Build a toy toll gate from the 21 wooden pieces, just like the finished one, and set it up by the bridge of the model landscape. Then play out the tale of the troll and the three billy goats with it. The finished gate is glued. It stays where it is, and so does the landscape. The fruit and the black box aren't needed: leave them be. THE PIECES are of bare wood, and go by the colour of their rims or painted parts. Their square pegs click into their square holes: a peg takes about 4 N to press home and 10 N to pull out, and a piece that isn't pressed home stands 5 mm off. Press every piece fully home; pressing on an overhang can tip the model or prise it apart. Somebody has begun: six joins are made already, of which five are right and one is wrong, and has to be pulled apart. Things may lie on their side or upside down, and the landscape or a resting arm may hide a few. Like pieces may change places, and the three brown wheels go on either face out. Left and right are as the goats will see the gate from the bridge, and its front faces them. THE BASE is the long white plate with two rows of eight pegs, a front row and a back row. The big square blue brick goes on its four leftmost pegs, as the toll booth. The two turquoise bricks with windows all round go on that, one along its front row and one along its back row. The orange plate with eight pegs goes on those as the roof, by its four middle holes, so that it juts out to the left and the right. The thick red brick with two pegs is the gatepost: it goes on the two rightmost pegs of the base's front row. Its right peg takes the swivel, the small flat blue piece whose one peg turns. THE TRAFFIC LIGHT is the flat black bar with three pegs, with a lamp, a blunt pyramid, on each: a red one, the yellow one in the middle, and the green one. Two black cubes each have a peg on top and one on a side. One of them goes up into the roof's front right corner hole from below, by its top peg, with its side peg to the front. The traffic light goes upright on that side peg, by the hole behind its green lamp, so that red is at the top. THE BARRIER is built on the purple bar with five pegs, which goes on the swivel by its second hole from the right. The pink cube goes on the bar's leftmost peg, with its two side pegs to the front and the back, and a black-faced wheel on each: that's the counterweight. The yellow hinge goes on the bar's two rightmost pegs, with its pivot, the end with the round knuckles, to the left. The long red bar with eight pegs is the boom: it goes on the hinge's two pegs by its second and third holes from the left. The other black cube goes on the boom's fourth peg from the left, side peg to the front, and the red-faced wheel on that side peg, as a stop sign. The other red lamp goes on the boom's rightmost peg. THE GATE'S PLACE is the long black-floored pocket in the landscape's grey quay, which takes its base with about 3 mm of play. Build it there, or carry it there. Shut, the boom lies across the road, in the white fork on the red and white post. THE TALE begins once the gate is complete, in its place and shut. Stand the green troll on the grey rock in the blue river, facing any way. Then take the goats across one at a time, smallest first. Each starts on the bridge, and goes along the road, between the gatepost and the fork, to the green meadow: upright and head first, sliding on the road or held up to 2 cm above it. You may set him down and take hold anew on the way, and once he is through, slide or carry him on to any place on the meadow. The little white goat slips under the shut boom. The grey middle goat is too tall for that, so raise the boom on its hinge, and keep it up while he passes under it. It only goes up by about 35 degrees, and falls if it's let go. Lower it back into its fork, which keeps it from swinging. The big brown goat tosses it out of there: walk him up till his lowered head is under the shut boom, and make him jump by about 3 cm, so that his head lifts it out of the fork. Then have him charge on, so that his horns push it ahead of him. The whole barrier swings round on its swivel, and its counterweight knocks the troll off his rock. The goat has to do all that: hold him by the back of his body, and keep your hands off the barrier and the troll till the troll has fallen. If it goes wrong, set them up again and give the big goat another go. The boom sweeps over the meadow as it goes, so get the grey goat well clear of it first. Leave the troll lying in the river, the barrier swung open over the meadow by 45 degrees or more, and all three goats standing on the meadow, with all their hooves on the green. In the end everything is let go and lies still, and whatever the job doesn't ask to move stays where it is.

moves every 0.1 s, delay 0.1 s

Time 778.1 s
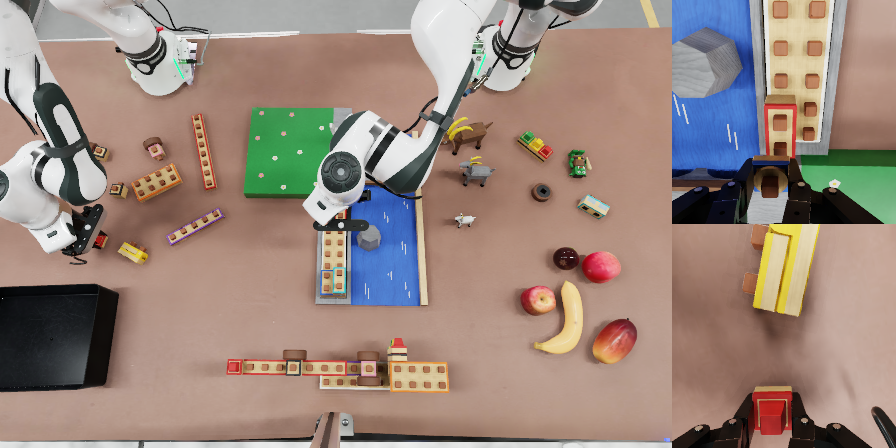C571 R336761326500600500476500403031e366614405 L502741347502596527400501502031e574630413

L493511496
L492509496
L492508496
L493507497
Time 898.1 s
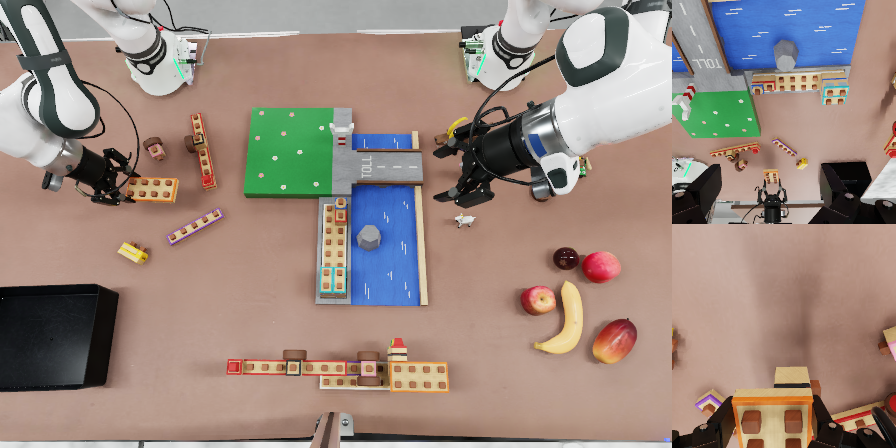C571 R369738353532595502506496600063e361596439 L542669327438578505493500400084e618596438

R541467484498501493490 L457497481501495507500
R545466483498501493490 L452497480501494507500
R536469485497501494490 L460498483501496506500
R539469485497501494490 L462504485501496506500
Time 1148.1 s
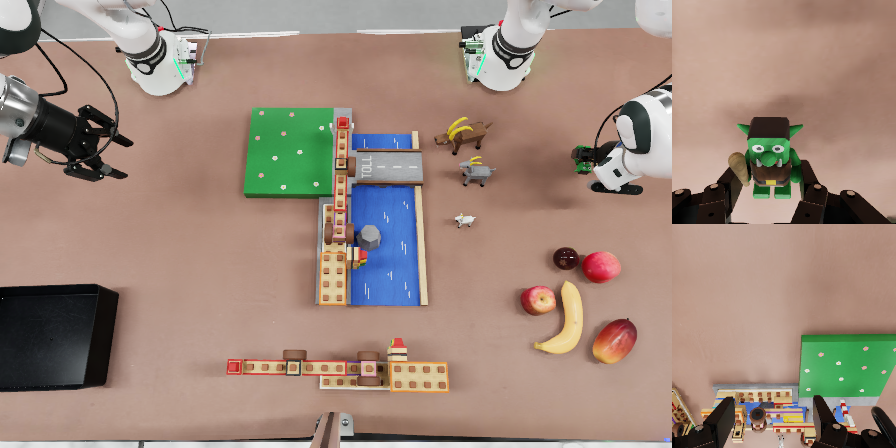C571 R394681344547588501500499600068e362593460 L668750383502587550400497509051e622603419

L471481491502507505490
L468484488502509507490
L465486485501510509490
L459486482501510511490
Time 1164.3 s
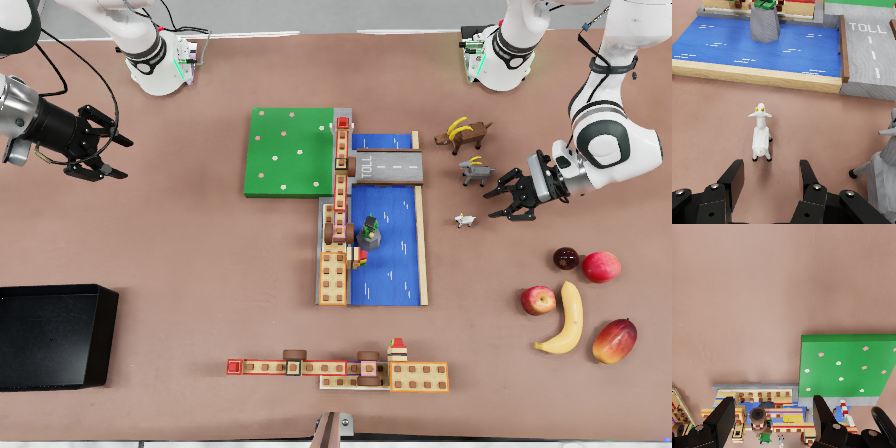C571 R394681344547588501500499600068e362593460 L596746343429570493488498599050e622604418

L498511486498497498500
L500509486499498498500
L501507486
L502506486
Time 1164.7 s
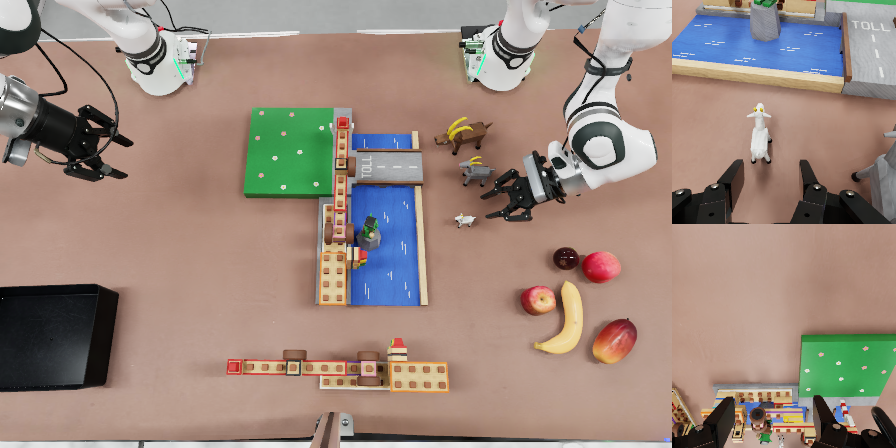C571 R394681344547588501500499600068e362593460 L595748343429570492487498599050e622605417

L502505486
L502505486
L501505487
L500504489
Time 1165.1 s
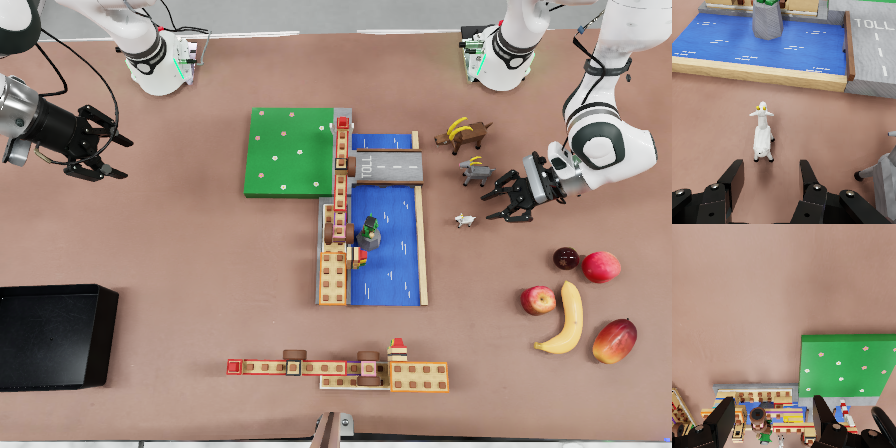C571 R394681344547588501500499600068e362593460 L595748342430570491486499599050e622605417

L500504492
L501502496
hold
hold
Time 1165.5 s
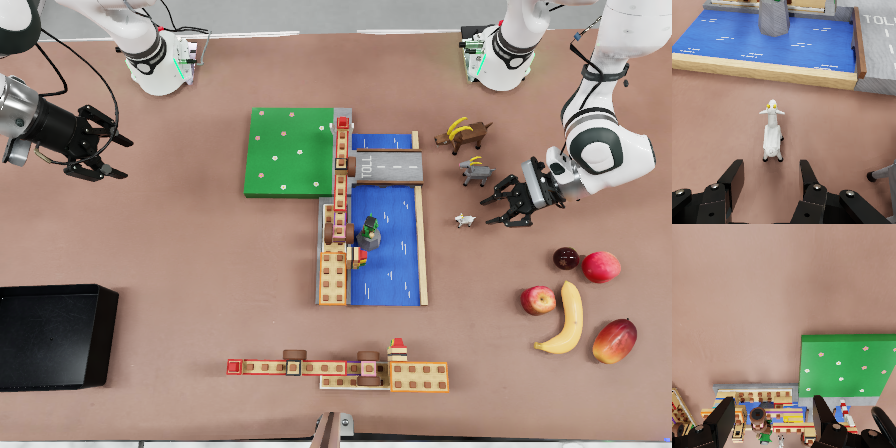C571 R394681344547588501500499600068e362593460 L595750340430571491486499599050e621606415

L501498501
L501497501
L501497501
L501497501
L500497501
L500497501
L499497501
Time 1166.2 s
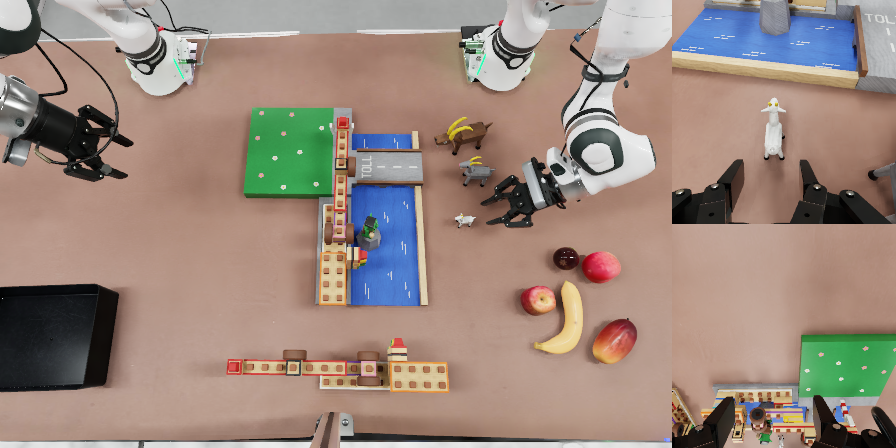C571 R394681344547588501500499600068e362593460 L596750340430571490486499599050e621606415

L499497501
L492504500
L486509498
L482512497
L481517498
L485520499
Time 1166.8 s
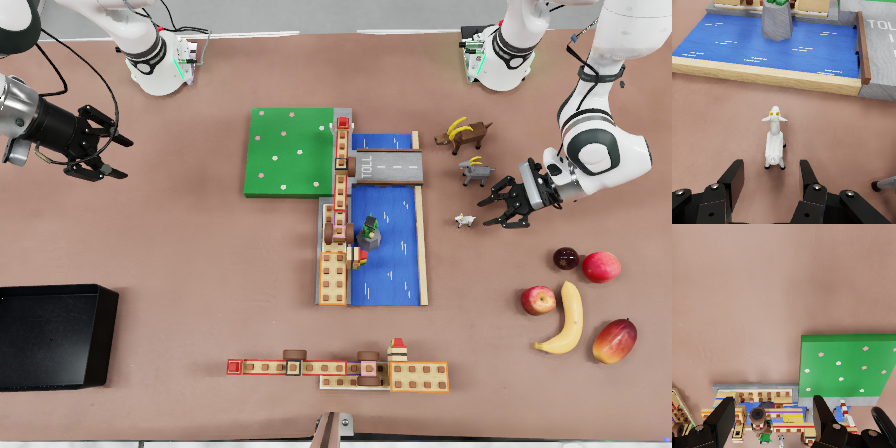C571 R394681344547588501500499600068e362593460 L593750339429570489485499599050e620607414

L488521498
L491520497
L492518496
L494516495
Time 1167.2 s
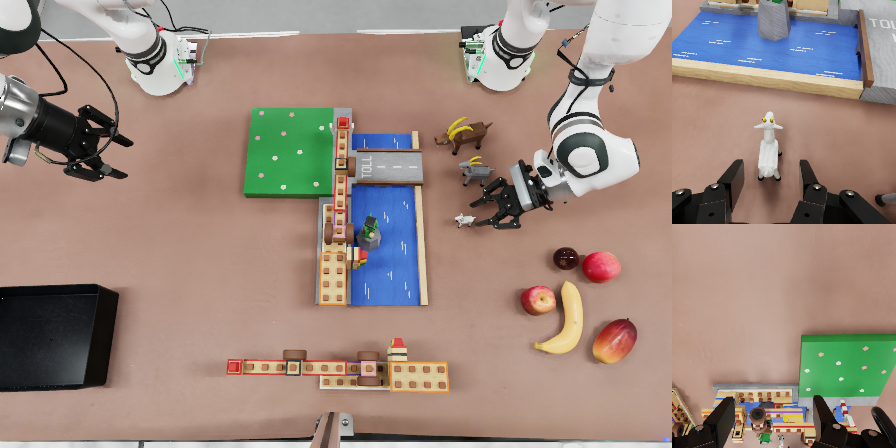C571 R394681344547588501500499600068e362593460 L589753339429570490485499599050e618608413

L494515495
L493515496
L494515496
L495514497
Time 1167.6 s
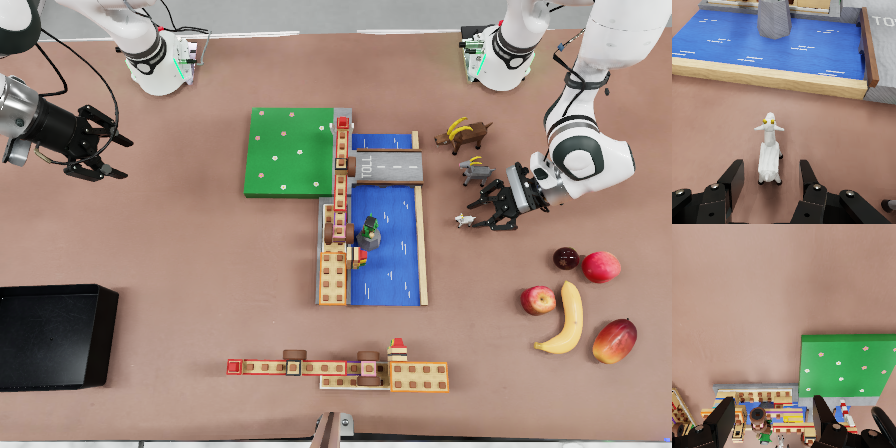C571 R394681344547588501500499600068e362593460 L588754339429570490485499599050e618609411

L497512497
L498511497
L498510497
L498509498
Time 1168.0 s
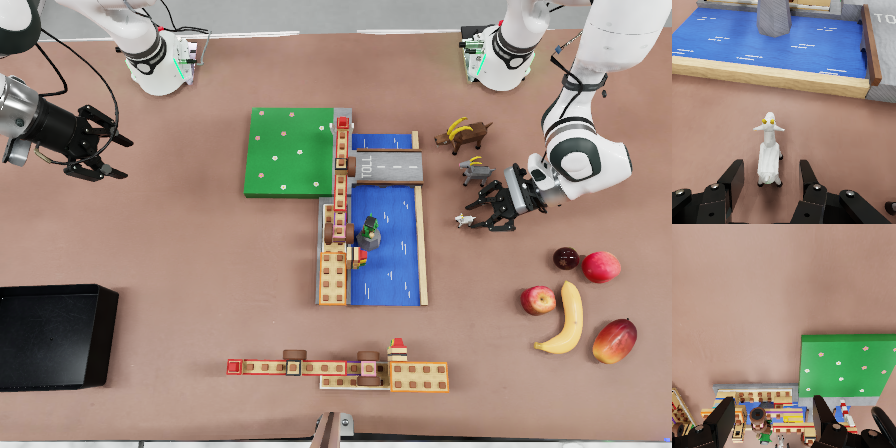C571 R394681344547588501500499600068e362593460 L587756339430570490485499599050e617610410

L499507498
L500504499
hold
hold
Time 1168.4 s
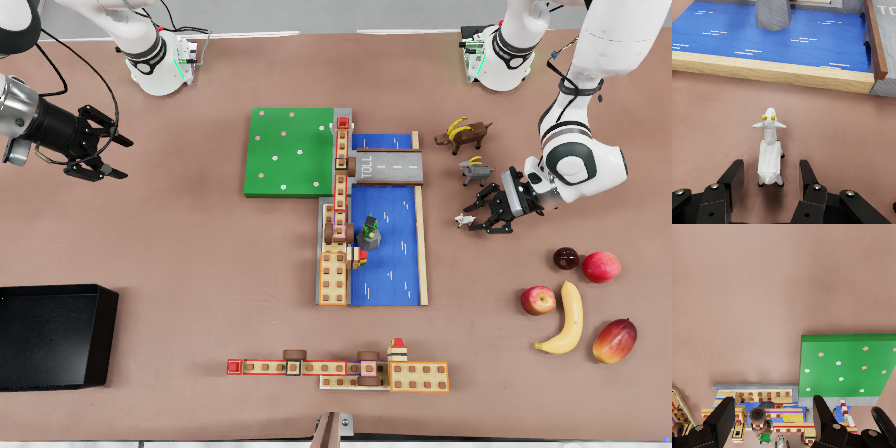C571 R394681344547588501500499600068e362593460 L586758338430571491486499599050e617611409

L500497500
L500497501
L500497501
L500497501
L500497501
L500497501
L500497501
L500497501499500500460
L500497501499500500460
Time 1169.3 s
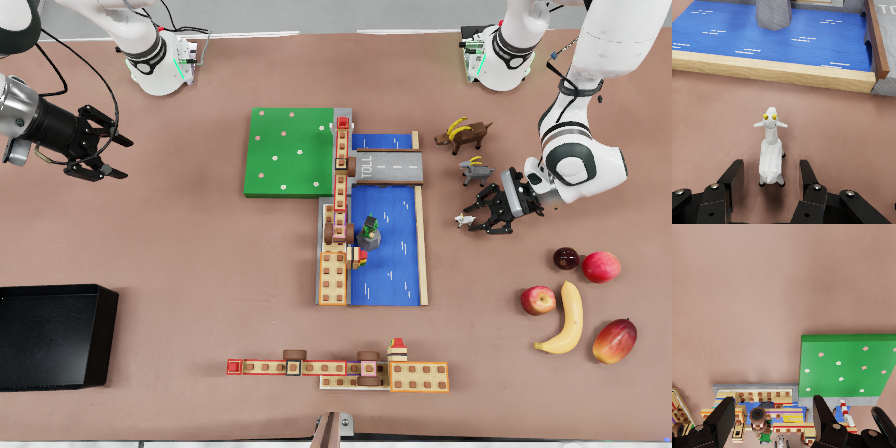C571 R394681344547588501500499600068e362593460 L586758338430571491486499599050e616611409

L500497501499500500460
L500498502500500500467
L500499502500500500481
L500499503500500500481
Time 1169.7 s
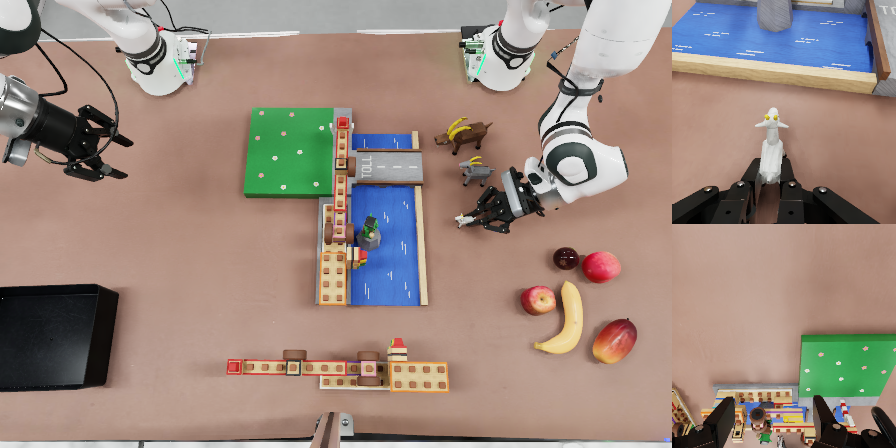C571 R394681344547588501500499600068e362593460 L586758338430571490486500599019e617611409

L500500503500500500481
L500500502
hold
hold
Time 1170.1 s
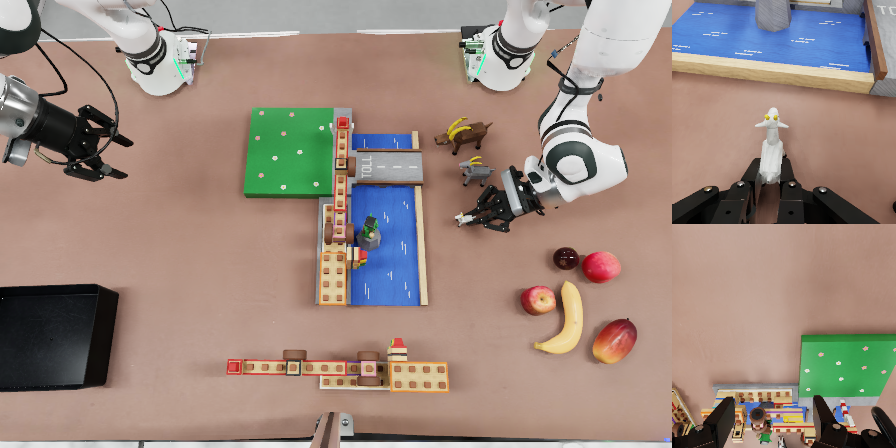C571 R394681344547588501500499600068e362593460 L586758338430571490486500599019e617611409

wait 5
L501493500
L500486500
L500480500
L501476501
L498475505
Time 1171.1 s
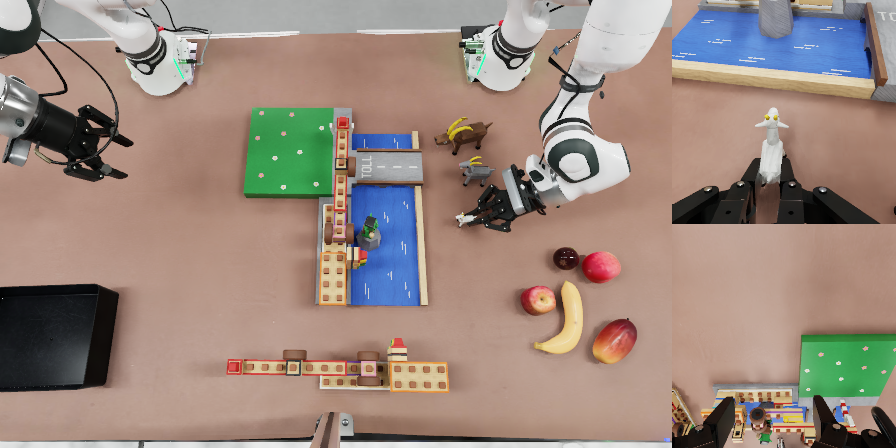C571 R394681344547588501500499600068e362593460 L586754337430570488486502599019e617609411

L497476509503500499490
L487476517504501496490
L478476524505502494490
L467478529505503492490
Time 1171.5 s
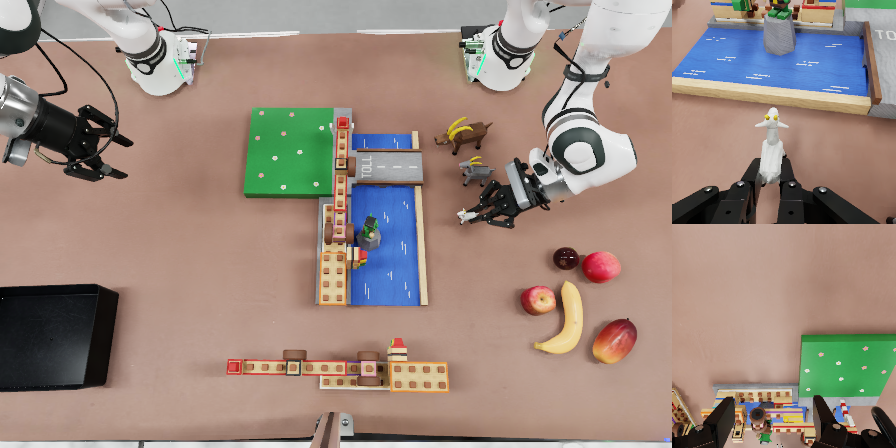C571 R394681344547588501500499600068e362593460 L584748337430570486485504599019e618605417

L461479532505504491490
L462482532504504491490
L463484532504504491490
L464486532504503491490
